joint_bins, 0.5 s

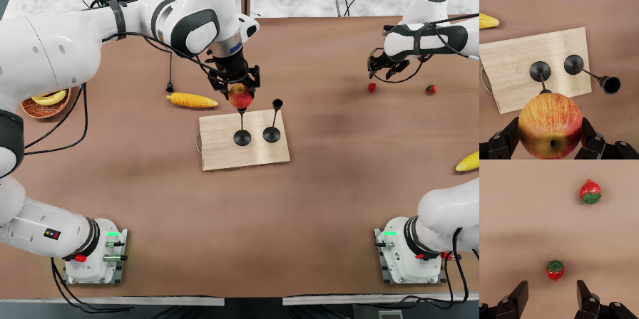R joints -19 27 20 -113 -11 137 13, 612 -517 87, -1 0 -100, -7 -100 0, 60. L joints -17 12 -34 -102 -7 115 -44, 378 26 313, -13 -19 -97, -6 -98 20, 70. Camera -102 16 1030, 36 2 -93, 0 -100 -2

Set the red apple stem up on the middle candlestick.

135 144 120 130 121 142 134 171 124 134 129 127 139 131 121 85
